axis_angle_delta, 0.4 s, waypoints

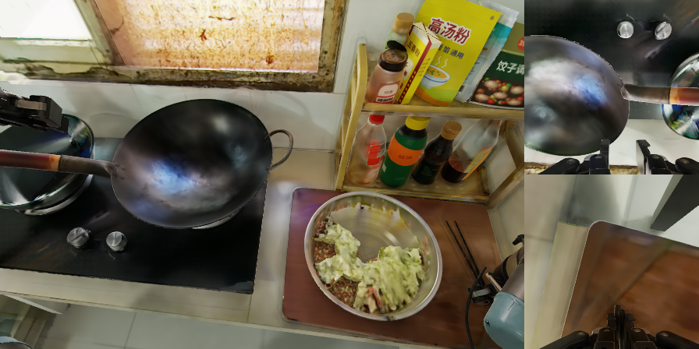R 310 -406 55, 4 -12 -99, -24 96 -13, 11. L 373 371 438, 50 0 -87, -3 100 -1, 29. Camera 86 -6 762, 56 12 -82, 14 -99 -6

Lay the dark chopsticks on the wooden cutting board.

right position: 0.0 0.2 -0.7; rotation: -0.01 1.00 0.01 0.4; gripper: 0.0
